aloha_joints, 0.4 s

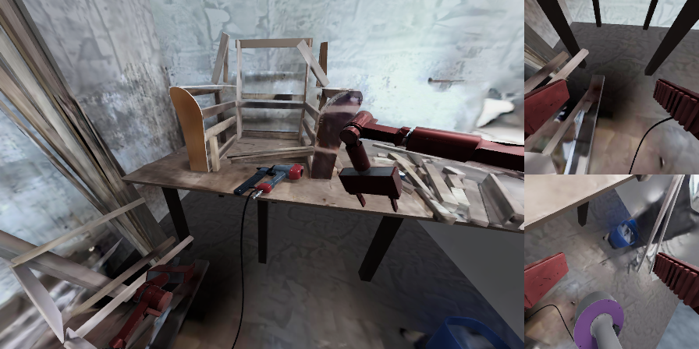R joints 27 69 -16 -67 87 113 85, 571 -414 130, -2 -54 -84, -73 -57 39, 92. L joints 74 90 -77 -82 10 45 -16, 615 394 -289, 75 0 -66, -2 -100 -2, 92. Base. Head 0 28. Camera 94 -1 512, 88 0 -48, 0 -100 0
[1.288, 1.562, -1.346, -1.437, 0.182, 0.787, -0.283, 1.00, 0.475, 1.211, -0.286, -1.166, 1.522, 1.977, 1.487, 1.00, 0.000, 0.000, 0.000, 0.000, 0.493]

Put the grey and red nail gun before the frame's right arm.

[1.288, 1.562, -1.346, -1.437, 0.182, 0.787, -0.283, 1.00, 0.475, 1.211, -0.286, -1.166, 1.522, 1.977, 1.486, 0.99, 0.019, 0.008, 0.019, 0.000, 0.495]
